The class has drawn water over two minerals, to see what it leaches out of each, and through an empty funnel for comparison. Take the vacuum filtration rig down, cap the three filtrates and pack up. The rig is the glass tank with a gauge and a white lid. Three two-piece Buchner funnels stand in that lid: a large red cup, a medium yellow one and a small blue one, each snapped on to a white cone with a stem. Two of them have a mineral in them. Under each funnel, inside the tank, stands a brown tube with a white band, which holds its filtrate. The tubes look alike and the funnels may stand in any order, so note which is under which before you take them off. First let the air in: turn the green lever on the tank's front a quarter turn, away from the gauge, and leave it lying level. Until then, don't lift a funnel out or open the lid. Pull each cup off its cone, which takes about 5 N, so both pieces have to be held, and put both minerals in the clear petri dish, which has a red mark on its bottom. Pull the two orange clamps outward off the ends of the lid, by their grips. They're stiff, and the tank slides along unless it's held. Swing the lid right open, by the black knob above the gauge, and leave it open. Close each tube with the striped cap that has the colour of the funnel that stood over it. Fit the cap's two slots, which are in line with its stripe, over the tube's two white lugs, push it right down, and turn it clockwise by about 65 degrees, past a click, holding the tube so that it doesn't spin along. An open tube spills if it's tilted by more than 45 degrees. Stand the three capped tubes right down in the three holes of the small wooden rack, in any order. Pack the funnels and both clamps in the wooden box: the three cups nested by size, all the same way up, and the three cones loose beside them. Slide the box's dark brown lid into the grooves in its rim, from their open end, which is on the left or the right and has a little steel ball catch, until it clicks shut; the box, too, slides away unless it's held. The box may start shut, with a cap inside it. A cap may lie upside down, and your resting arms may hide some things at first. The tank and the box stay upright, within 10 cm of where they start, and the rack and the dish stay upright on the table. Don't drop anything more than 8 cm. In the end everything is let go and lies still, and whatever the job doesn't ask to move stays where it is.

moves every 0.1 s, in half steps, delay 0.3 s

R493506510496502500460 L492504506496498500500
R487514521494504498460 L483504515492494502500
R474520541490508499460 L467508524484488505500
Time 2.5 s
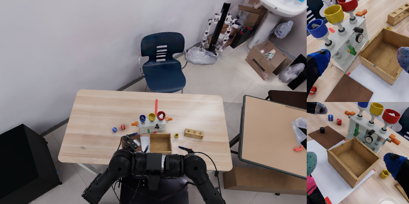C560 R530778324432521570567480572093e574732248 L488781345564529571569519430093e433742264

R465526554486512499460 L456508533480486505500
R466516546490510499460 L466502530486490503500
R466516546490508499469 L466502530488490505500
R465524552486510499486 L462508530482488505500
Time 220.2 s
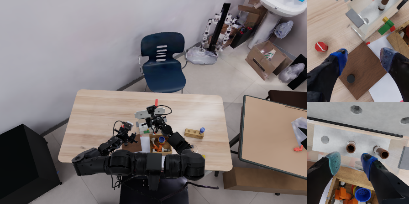C560 R500799385484590541593500536029e546757323 L469794362536571561587499451045e417733296

R500534496e502494508
R500522496e507492512
R504510508
R506508508
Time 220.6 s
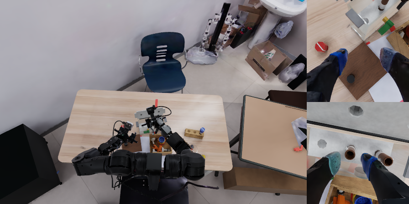C560 R499805385483590541593500537029e545757322 L469794362536571561587499451045e417733296

R504506502
R500502500498500500478
R500500500498500500478
R502500500500500500489
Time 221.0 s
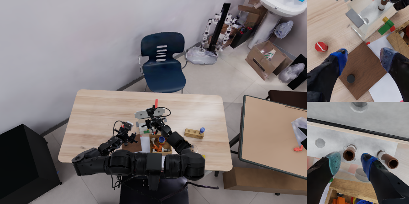C560 R500808386484590541593500537029e545756324 L469794362536571561587499451045e417733296

R502500500500500500491
R502502500500502500491
R502502500500502500491
R500494500
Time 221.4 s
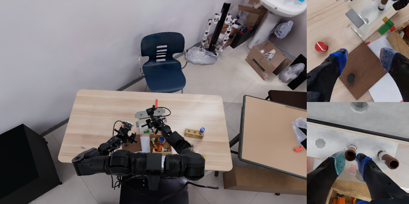C560 R499808386484590540593500537016e545756324 L469794362536571561587499451045e417733296

R500486500
R500476502e513488515
R500466504e515486519
R498468506
R498476504
R500486502
R500492504
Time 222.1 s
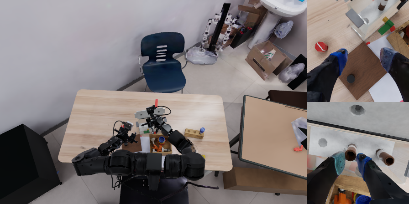C560 R499804386484590540593500536016e547755326 L469794362536571561587499451045e417733296

R500496504
R500496502
R500496502
R500496502
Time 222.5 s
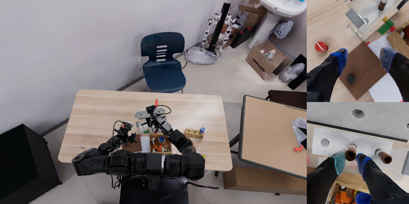C560 R499802386484590540593500536016e547754326 L469794362536571561587499451045e417733296

R500496502
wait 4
R500488502 L508500498506502502490
R500474502 L514500495510506501490
R498448502 L527500486518512501494
R498432502 L541500480522518499500
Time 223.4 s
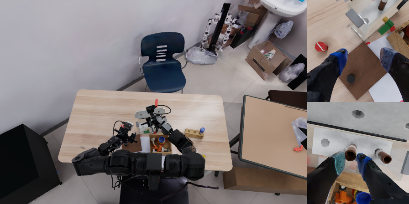C560 R499801386484590540593500536016e548754327 L469793362535570562587499451043e417733295

R498446504 L535504480516514497500
R498444502 L535502482516514499500
R504438498e515470525 L539500482524516501500
R500438504e516468527 L535502482520514499500
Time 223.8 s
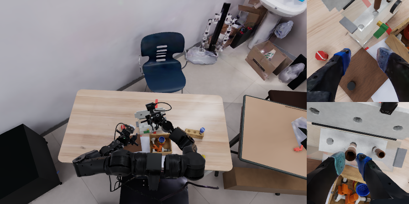C560 R499791386484590540593500537016e549751329 L473793361540563567583507444036e418734294

R505448488508492504490 L537506478520516499500
R510458463508486508490 L545504479528520500500
R519476445511482513490 L551506473530522500500
R522494431513478517490 L547506475528520500500
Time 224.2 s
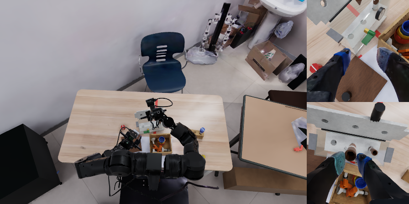C560 R500779387483589542593500537016e552747333 L480793358548552571576516437036e419737293

R517504445511484511490 L531504482518514501500
R513504445511482511490 L531504484518514499500
R517502439517478517490 L539500482526518501500
R521508445511484511490 L533504484520514501500
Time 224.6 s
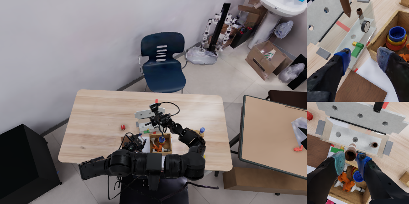C560 R504775376472584546588504547016e564750326 L489793354558538572567529431036e422742291

R515522447511482513490 L534504492516512499500
R509526453517478517490 L536502500518512499500
R518536455507486510490 L530500502514508499500
R508530469505488510490 L516500505508504500500
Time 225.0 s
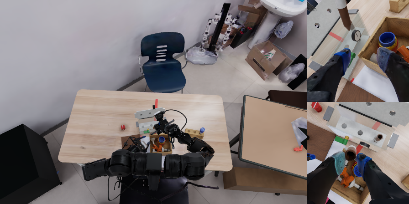C560 R507775367458575551581506559016e574753315 L495794350565529570559538429036e425746291

R503528482509488510490 L512498507
R507536482504490506490 L510500505
R509534483502494504490 L510498505504502500500
R507528488502494504490 L508500504
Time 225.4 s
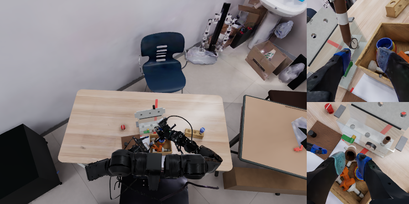C560 R508779360445566552573507568016e582752303 L500795351568523569557543430036e427749292

R505522490 L508500504
R506520492500496502490 L506500502
R503520490502496502490 L504498502
R505524488502496502490 L504498500
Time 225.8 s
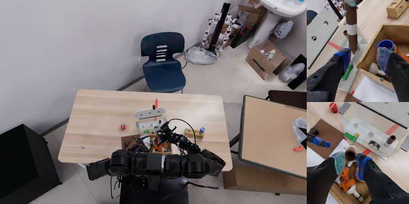C560 R509783358440562551569507572016e585750299 L501795352569522569556544430036e428750292

R503524488500494502490 L504498500
R504518492
R504512494
R500506494
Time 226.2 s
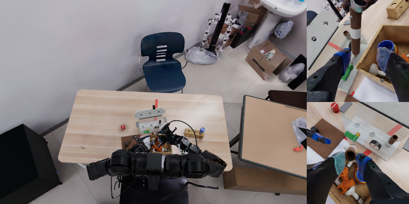C560 R509785357438559551567506574016e586750297 L501794352569522569556544430036e428751292

R500508494
R500506496
R500506496
R500506496
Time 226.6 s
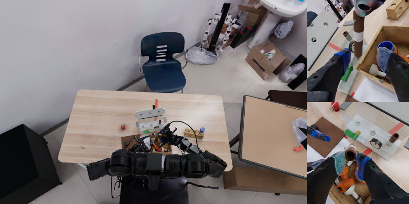C560 R510786357437559551566506575016e586750297 L501794352569522569556544430036e429751292

R500504498
hold
hold
hold
R500500500498508504490 L507504512
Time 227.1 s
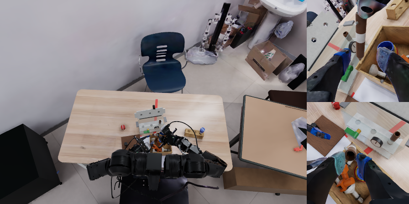C560 R510787356437560550566507575016e586750296 L501794352569522569556544430036e429751293

R500500500494516506490 L515506521
R500498500490520507490 L520506527
R498496500490518507490 L517504523
R496494500494516506490 L513504519
R498496498494512504490 L511504515
R498496498494510504490 L511504511
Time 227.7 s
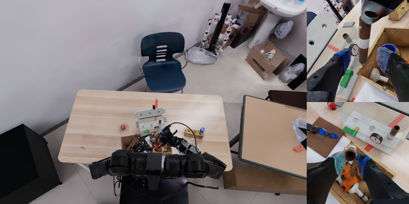C560 R510788356441560554573512567016e585751295 L504795355569522569556544430036e431753294

R500496502496508502490 L506504508
R498496500494514506490 L506504506
R498496500490524509490 L506504508
R496496498488524509490 L509502510
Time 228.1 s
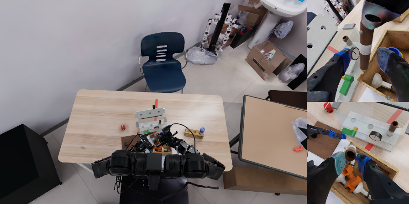C560 R510788356444561556578516561016e584752294 L507796358569522569556544430036e433755296

R496494498490518509490 L504502508
R498496500492518506490 L502500504
R498498500494512504490 L500502500502500500469
R496496498 L500500500502502500469
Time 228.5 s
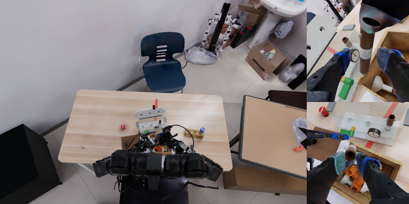C560 R510788357449562560585522548016e581754293 L508797360569522569556544430036e435756297

L500500500500500500483
L498498502500498500490
L498498502500500500490
L498500502500500500490
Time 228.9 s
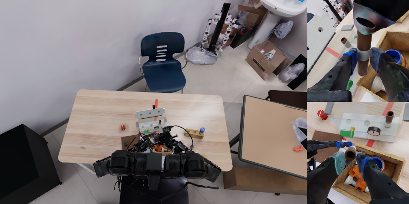C560 R510788357452562561587526542016e580755292 L508797359570522568555545430017e435757297

hold
hold
hold
hold
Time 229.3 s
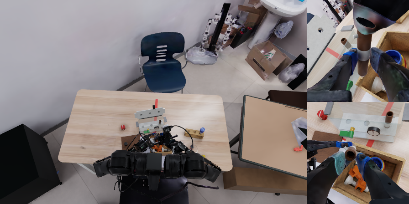C560 R510788357452563562587526542016e580755292 L509797359570522568555545429016e435757297

R500500500500500500524
R500500500500500500524
R500500500500500500518
hold
hold
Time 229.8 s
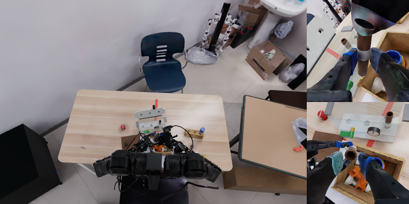C560 R510787357452562562587526542029e580755292 L509797360570521568555545430016e435757297

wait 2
R506492498
R510482493
R529478486498500496500
R547480479494500494500
